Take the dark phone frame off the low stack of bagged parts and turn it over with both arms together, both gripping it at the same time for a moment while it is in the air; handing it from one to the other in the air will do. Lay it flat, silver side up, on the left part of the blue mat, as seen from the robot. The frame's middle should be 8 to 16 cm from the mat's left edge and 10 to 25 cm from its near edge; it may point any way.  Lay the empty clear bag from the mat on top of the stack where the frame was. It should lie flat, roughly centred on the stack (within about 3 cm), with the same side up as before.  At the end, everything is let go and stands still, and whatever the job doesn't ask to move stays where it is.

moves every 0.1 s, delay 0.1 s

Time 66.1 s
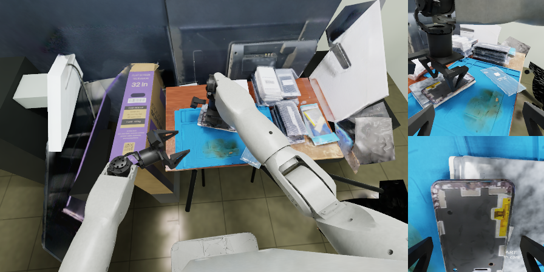C562 R512690368500600500520500598089e561630271 L482659325587509548548493413089e426641191 E493562

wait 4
R500501499
R499504497
R499505497
R500505498
R501504499
R500503500
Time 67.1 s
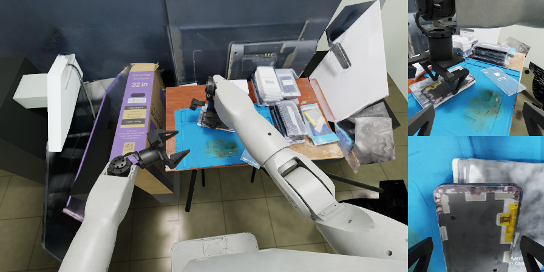C562 R512692367500600500519500598089e560630270 L482659325587509548548493413089e426641191 E493562

R500503500
R500503500
R500503500
R501503500
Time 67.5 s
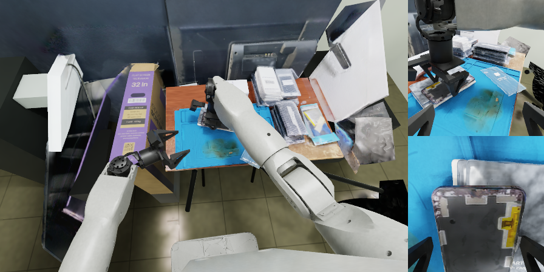C562 R512693367500600500519500598089e559630270 L482659325587509548548493413089e426641191 E493562

R500503500
R500503500
R500503500
R501504500
